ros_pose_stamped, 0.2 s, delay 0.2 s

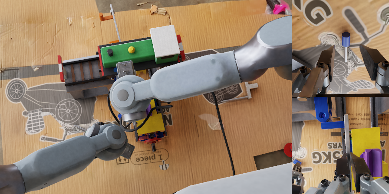R 395 48 165, 22 -1 -98, -5 -100 0, 6. L 340 201 42, 30 24 -93, -78 61 -9, 37. Camera 110 65 1206, 26 -6 -96, -22 -98 0
right_pose: {position: {x: 0.3947, y: 0.0482, z: 0.1654}, orientation: {x: 0.994, y: -0.026, z: 0.110, w: 0.004}}
right_gripper: {position: 0.0059}
left_pose: {position: {x: 0.3402, y: 0.2011, z: 0.0416}, orientation: {x: -0.438, y: 0.878, z: 0.041, w: 0.189}}
left_gripper: {position: 0.0374}

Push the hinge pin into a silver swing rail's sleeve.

right_pose: {position: {x: 0.3946, y: 0.0482, z: 0.1656}, orientation: {x: 0.994, y: -0.026, z: 0.110, w: 0.004}}
right_gripper: {position: 0.0000}
left_pose: {position: {x: 0.3438, y: 0.2029, z: 0.0320}, orientation: {x: -0.440, y: 0.871, z: 0.052, w: 0.211}}
left_gripper: {position: 0.0360}
